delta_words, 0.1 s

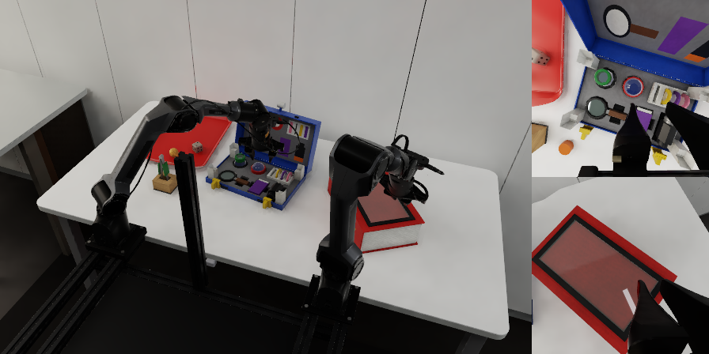R 384 839 933, 31 87 39, 77 0 -64, 25. L -6 893 1192, 2 95 32, 98 4 -18, 51. Camera 991, 0 63 77, 100 -1 0

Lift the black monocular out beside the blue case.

L right 37 down 17 near 60 tipnear 10 cw 10 tipleft 2 open 1
